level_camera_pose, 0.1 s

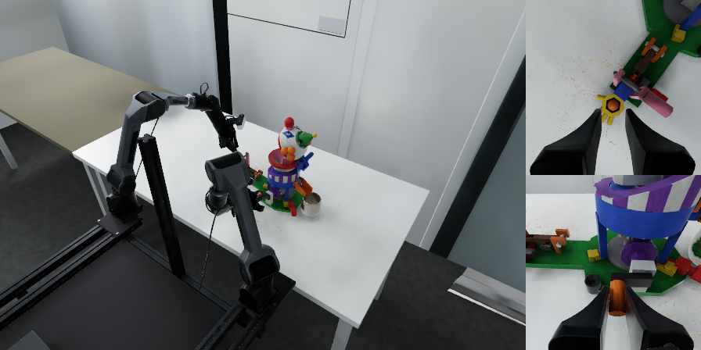R -16 897 968, 59 47 65, 74 -1 -67, 15. L -112 838 1203, 40 91 -2, -11 2 -99, 25. Camera 948, 0 63 77, 100 -1 0
R496724492559547565574499433015 L472709551540591498489502401025

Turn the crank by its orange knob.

R496725492558550564574500433000 L465711555533594514494516402025
